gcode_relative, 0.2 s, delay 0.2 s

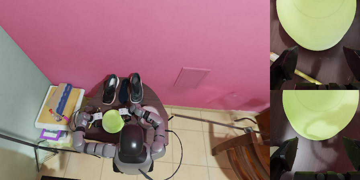R 281 79 84, -10 53 -84, 98 21 1, 79. L 240 255 80, 11 -54 -83, -98 -20 0, 79. Camera -105 9 1205, 49 -1 -87, 2 -100 2

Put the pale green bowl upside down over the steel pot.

T1 G91 G1 X-0.1 Y0.4 Z-9.2 A0.0 B0.0 C0.0 S79.7
T2 G91 G1 X0.7 Y0.0 Z-8.9 A0.2 B-0.4 C-0.1 S79.4
